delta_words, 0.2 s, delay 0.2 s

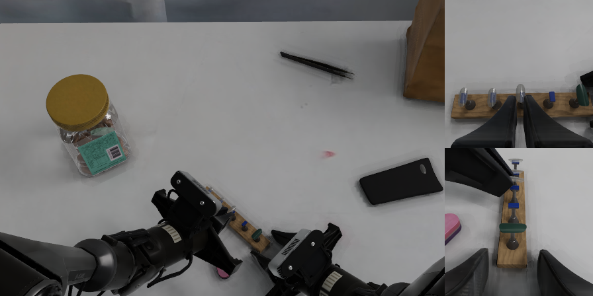R 25 867 303, -63 48 61, 70 0 72, 38. L -42 841 343, 53 66 54, 71 0 -70, 5. Camera 881, -5 87 48, 100 5 0

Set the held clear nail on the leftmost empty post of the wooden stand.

R right 0 tipaway 0 close 17 L right 1 down 4 near 2 close 2
